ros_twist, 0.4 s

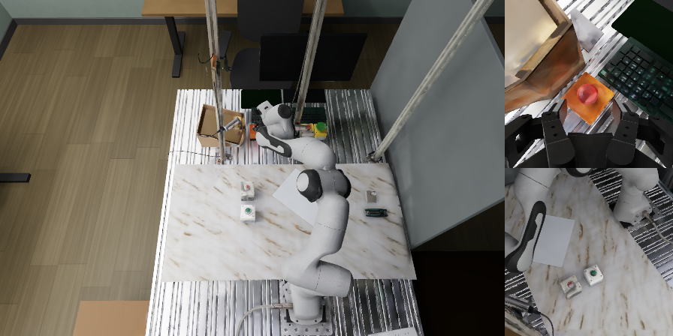R 812 194 137, 38 32 -87, 64 -77 0, 55. Camera -189 232 1575, 46 0 -89, 0 -100 0

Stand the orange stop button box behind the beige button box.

twist: {linear: {x: 0.011, y: 0.020, z: -0.033}, angular: {x: 0.00, y: 0.00, z: 0.00}}
gripper: {position: 0.055}
